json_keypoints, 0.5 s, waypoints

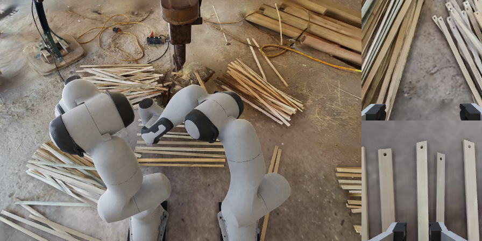R 428 222 39, -1 -1 -100, 100 -7 -1, 23. L 441 513 182, 0 0 -100, 100 0 0, 78. Camera -189 29 1140, 54 3 -84, 2 -100 -2
{"right": {"points": [429.1, 222.3, 159.3, 407.3, 223.0, 39.4, 449.7, 220.1, 39.2]}, "left": {"points": [440.3, 512.1, 302.3, 489.3, 512.7, 182.4, 391.8, 512.6, 182.2]}}

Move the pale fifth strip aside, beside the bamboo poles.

{"right": {"points": [425.9, 222.3, 128.8, 403.7, 223.9, 8.9, 447.7, 220.2, 8.8]}, "left": {"points": [440.5, 512.2, 302.3, 489.3, 512.7, 182.3, 391.8, 512.7, 182.3]}}
